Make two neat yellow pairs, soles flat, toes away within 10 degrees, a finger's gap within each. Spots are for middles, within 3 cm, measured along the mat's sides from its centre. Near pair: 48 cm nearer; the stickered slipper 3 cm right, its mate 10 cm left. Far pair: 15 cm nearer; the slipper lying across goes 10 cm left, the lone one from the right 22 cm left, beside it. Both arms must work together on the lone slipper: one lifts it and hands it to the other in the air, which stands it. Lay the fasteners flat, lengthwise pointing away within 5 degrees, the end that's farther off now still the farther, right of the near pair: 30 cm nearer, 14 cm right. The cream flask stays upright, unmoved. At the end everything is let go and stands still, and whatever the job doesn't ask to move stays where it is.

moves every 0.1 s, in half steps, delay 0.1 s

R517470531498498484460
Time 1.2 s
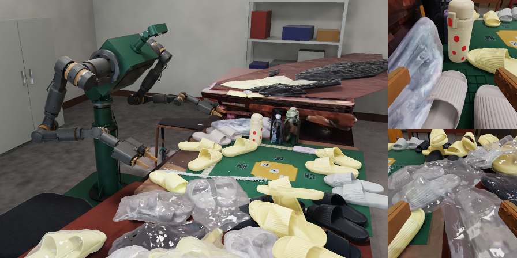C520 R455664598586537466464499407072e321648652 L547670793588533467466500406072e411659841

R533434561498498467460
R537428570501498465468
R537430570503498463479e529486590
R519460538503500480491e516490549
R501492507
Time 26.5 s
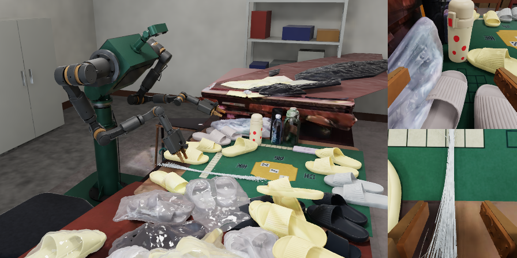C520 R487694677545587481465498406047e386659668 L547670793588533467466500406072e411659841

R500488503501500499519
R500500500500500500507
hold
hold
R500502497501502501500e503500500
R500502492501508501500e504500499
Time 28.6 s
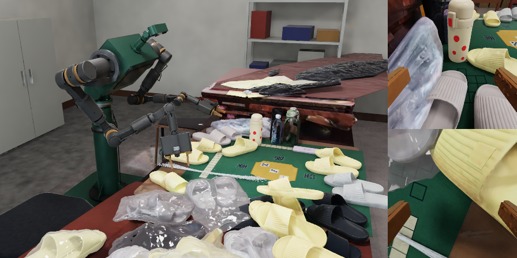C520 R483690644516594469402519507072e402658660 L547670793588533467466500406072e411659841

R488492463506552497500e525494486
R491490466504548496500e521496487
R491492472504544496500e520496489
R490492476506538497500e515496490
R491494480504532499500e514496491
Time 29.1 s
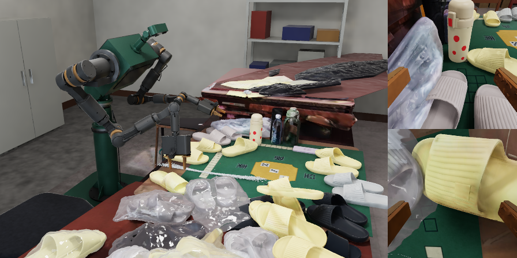C520 R479688635504595469417520552072e407656657 L547670793588533467466500406072e411659841

R496494484501526499500e513496493
R496496490501518499500e508498494
R497498494501510499500e503498497
R500498497e503500500
hold
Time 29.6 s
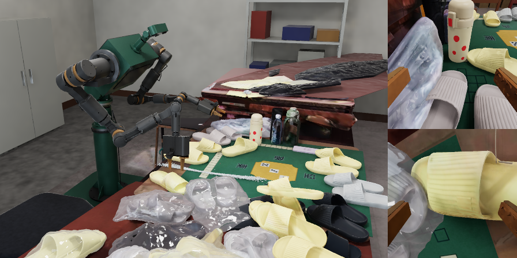C520 R478687632500595470428520566072e410656655 L547670793588533467466500406072e410659841

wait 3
L486514486493498507500e489498489
L443550449476494524500e457490461
L395578404458490543500e422476425
L361580368442482555500e402460394
L352558354434474561500e396442378
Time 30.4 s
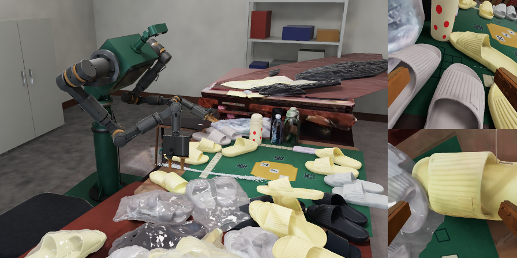C520 R478687632500595470428520566072e410656655 L532681779582545464475470408072e400655830

L365526352435470560500e409430370
L395496373442470553500e429426379
L432480404452474540500e453436403
L466482446472482523500e476458439
L489492480492494509500e493484479
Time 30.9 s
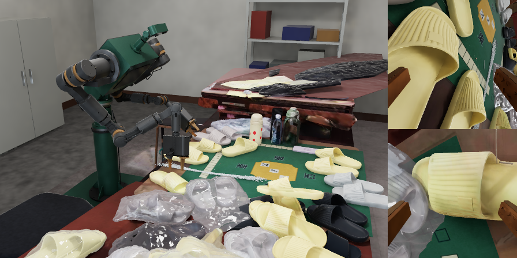C520 R478687632500595470428520566072e410656655 L504684746568558455520426436072e381640802

L497500497
hold
hold
hold
L507508496500500500460
L517516491500500500460
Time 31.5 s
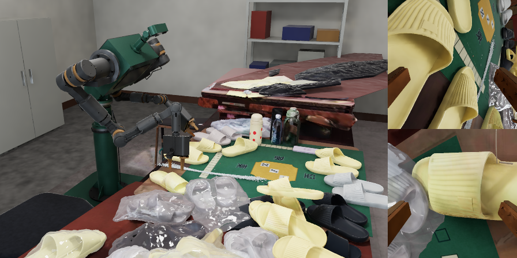C520 R478687632500595470428520566072e410656655 L503684745567559454523425438068e381639799

L518518490499500499467
L518518490499500499479
L518518493501500499490
L518516493501500499495
L516514493
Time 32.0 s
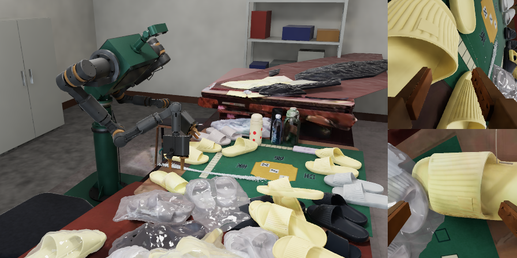C520 R478687632500595470428520566072e410656655 L508690742567559454523425437033e385642798

L515512490
L517514489
L520516489
L520516489
L517512489
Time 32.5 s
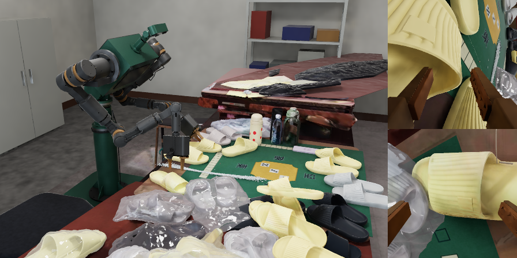C520 R478687632500595470428520566072e410656655 L512694740567559454523425437031e389645796

L508506494500500500469
L501500499500500500469
L500500500500500500479
L500500500500500500490
L500500500500500500493
